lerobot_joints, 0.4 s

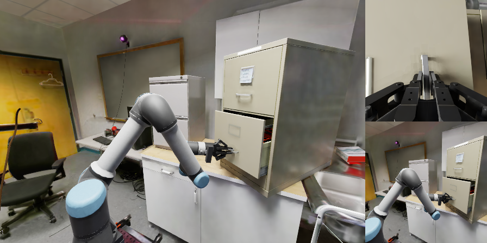R joints -212 -50 112 -234 -109 93, 622 -324 220, 62 -77 -14, -8 11 -99, 11. Camera -176 -528 583, 81 54 -23, 54 -84 -3
{"j1.pos": -211.8, "j2.pos": -49.6, "j3.pos": 112.4, "j4.pos": -234.2, "j5.pos": -109.4, "j6.pos": 92.9, "grip.pos": 13}

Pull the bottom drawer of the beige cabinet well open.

{"j1.pos": -211.8, "j2.pos": -51.5, "j3.pos": 117.0, "j4.pos": -236.8, "j5.pos": -109.3, "j6.pos": 93.0, "grip.pos": 0}
